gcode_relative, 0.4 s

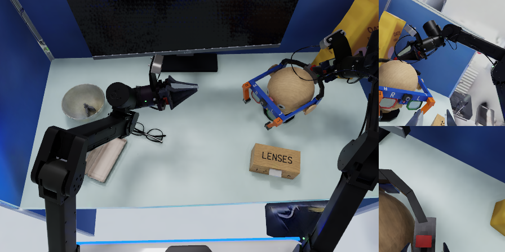R 551 -420 186, 60 36 -71, 51 -86 0, 28. L 423 -24 261, 5 -98 21, -88 5 47, 22. Camera -4 -5 864, 46 -1 -89, -2 -100 0

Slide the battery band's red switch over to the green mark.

T1 G91 G1 X2.5 Y-0.1 Z3.9 A2.8 B1.4 C0.0 S27.0
T2 G91 G1 X0.0 Y0.0 Z0.0 A0.0 B0.0 C0.0 S22.3
